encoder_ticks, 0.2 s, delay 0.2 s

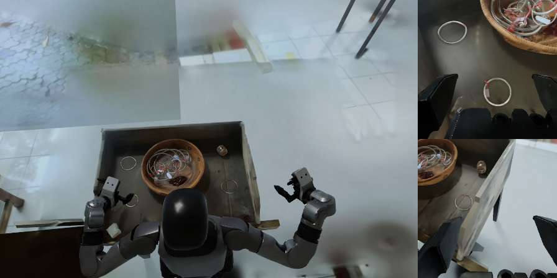R joints 36 -69 -79 -4 37 51 84, 171 -343 237, 70 40 -60, 48 -88 -3, 81. L joints 28 61 51 -30 -45 56 -44, 210 283 110, 65 -30 -70, -44 -90 -1, 81. Camera -174 -37 1068, 54 -4 -84, -5 -100 1
2462,1265,1151,1997,2471,2625,3006,81,2369,2746,2625,1707,1533,2682,1552,81

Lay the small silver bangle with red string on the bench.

2462,1265,1151,1997,2471,2625,3006,81,2334,2684,2423,1719,1586,2669,1695,81
